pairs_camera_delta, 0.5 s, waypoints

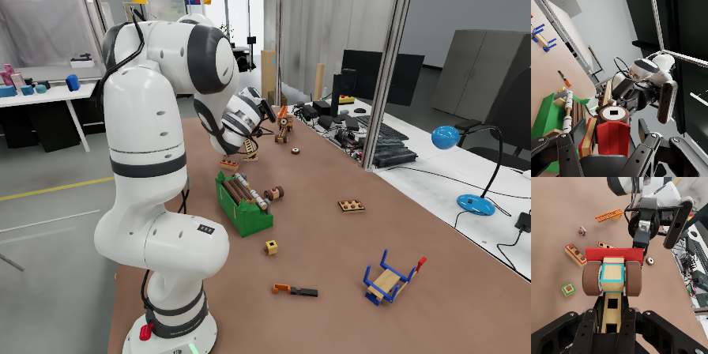R -79 -162 1116, 22 26 94, 86 -50 -6, 32. L -63 -222 1167, -8 45 -89, -46 -81 -37, 77. Camera 716, 0 -85 -53

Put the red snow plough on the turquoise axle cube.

R: position x=+1 y=+2 z=+2 rotation rx=-0.7 ry=+0.6 rz=+0.2 grip=-32 | L: position x=+6 y=-22 z=+44 rotation rx=-0.3 ry=-0.4 rz=-0.2 grip=-1
